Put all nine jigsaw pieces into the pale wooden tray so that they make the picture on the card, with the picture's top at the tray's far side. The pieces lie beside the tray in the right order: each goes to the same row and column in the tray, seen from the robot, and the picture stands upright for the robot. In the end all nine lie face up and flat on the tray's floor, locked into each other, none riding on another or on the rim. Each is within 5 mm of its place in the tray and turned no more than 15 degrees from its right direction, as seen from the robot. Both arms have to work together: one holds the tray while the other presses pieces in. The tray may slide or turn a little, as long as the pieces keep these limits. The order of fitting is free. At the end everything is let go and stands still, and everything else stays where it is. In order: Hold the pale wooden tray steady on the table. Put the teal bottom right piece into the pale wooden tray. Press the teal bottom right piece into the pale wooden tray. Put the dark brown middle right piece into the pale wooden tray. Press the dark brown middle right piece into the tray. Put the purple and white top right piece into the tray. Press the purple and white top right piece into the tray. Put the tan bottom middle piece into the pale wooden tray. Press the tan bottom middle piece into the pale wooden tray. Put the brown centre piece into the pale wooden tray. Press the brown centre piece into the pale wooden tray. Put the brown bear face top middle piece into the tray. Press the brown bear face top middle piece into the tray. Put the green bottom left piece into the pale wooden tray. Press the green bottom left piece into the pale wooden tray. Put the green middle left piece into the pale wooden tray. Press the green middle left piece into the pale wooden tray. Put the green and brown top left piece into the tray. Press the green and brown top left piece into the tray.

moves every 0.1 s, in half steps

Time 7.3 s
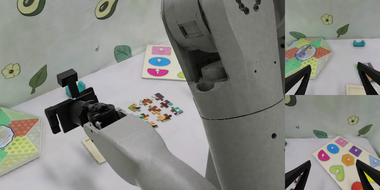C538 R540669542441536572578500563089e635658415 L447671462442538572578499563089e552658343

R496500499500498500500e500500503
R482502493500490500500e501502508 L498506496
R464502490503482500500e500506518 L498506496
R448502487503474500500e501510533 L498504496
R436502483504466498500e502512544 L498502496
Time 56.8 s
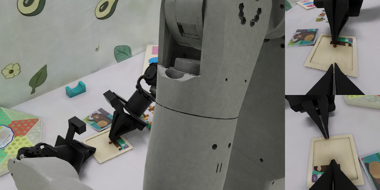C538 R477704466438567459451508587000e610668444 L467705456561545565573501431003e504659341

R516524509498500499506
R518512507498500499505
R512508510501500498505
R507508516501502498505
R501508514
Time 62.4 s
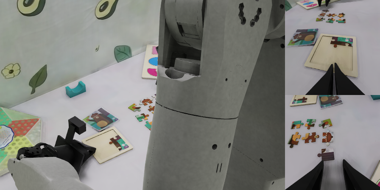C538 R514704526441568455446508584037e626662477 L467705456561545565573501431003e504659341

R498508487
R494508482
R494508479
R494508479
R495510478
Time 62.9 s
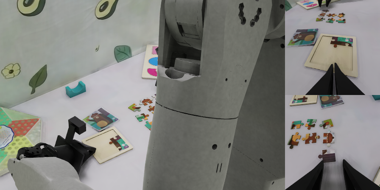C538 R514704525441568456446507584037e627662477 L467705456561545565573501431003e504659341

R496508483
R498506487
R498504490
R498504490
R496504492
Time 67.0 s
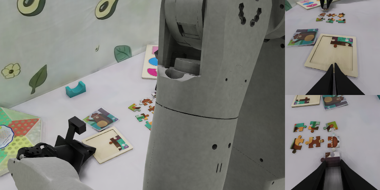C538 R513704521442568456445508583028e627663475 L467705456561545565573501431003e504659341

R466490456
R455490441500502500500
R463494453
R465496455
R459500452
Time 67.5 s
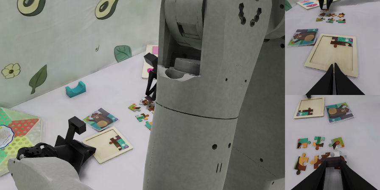C538 R505702511442569456446507584028e624664471 L467705456561545565573501431003e504659341

R458498451
R448494438497500503500
R445494441
R452496449
R451496446499502502500
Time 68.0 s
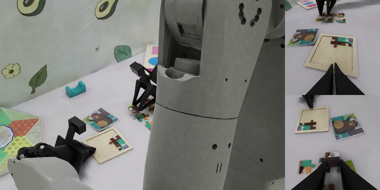C538 R495702499442568456446508584028e619666465 L467705456561545565573501431003e504659341

R449498446
R450498447
R450498447
R454500458502504501500
R460500466
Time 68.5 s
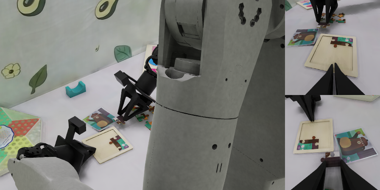C538 R483702486441568457448508585028e612667459 L467705456561545565573501431003e504659341

R470504467
R476508472
R480510480
R488506487
R492504488
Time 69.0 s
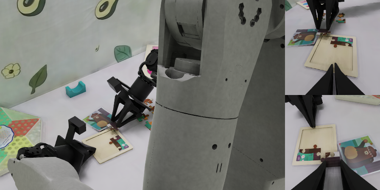C538 R479703481441568457448508585028e609668456 L467705456561545565573501431003e504659341

R495504488
R496506486
R496506483
R497506482
R497506482
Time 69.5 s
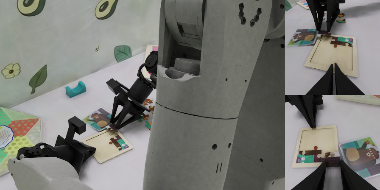C538 R479704479440568458448508585028e609668455 L467705456561545565573501431003e504659341

R497508482
R496506486
R498504490
R498502493
R497502495
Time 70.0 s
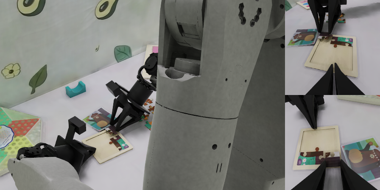C538 R479705478440568458448508585028e609668454 L467705456561545565573501431003e504659341

R498502496
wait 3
R500502497
R498502496
R500502494
R500502494
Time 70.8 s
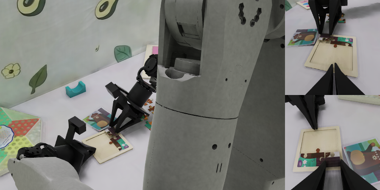C538 R478705477440568458448508585028e609668453 L467705456561545565573501431003e504659341

R500502494
R500502494
R500502494
R500504494
hold
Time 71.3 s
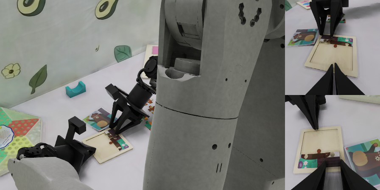C538 R478706476440568458448508585028e609668453 L467705456561545565573501431003e504659341

hold
R500500500497500500514
R499498502497500500508
hold
hold
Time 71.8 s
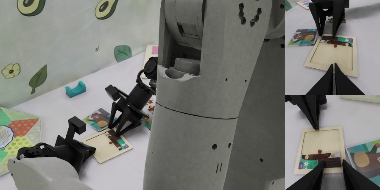C538 R478706475441568457448508585037e608668452 L467705456561545565573501431003e504659341

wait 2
R500490500
R498480499
R490482499
R480490502
R487498500502500501469
R498504496502500501469
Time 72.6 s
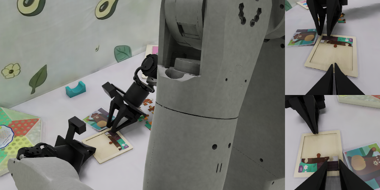C538 R476704475440568457448509585023e607668453 L467705456561545565573501431003e504659341

R507518498500500500483
R510528503
R513522503500500500506
R516512500501500498505
R512510505501500498505
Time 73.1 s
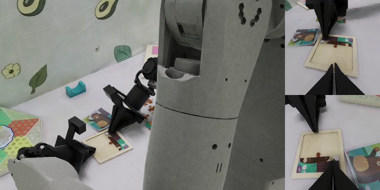C538 R476706475439567457448508585001e607668452 L467705456561545565573501431003e504659341

R508510509500500497505
R501510508500500497505
R496510507501500496505
R499510502
R503510497
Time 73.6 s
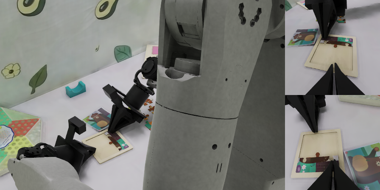C538 R476706475440567456447509585002e607668453 L467705456561545565573501431003e504659341

R510510495
R514510493
R517510499
R517508504
R509508505
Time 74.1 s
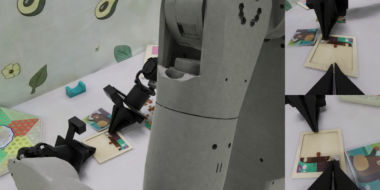C538 R477706475439567457448508585002e608668452 L467705456561545565573501431003e504659341

R502510501
R499502502
R499498502
R501486508
R501472514
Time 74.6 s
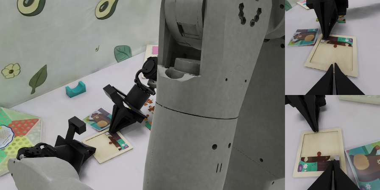C538 R477705475441568456448510585002e607668452 L467705456561545565573501431003e504659341

R500478513
R498486509
R502498507
R503502505
R503502505
R503502505
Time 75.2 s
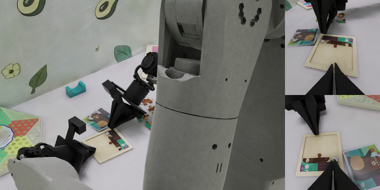C538 R476702476440567456448509585002e607668453 L467705456561545565573501431003e504659341

R503500505
R502500501
hold
hold
hold
R515494507500502500536
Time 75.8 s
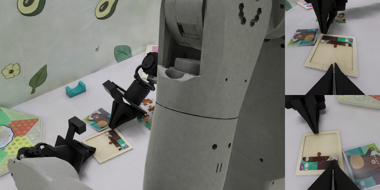C538 R477703476441568457448509585002e607668454 L467705456561545565573501431003e504659341

R530490515500502500536
R552490525500504500523
R568500531498506499505
R555506518
R554506517
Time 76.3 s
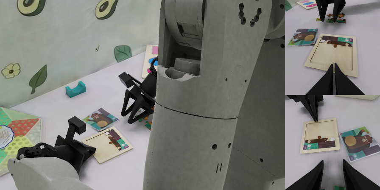C538 R488701484440569460451508587038e617667455 L467705456561545565573501431003e504659341

R557500522499502502500
R565498529500504503500
R574510536501506498500
R572510532498504499500
R569508530497504500500
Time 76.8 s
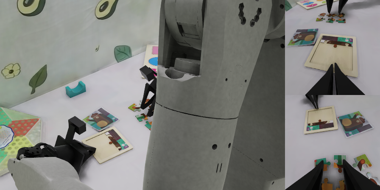C538 R503701493437568462454508589038e628666455 L467705456561545565573501431003e504659341

R565508529500504500500
R560510522498504499500
R550510516
R529506506
R523508504500502500500
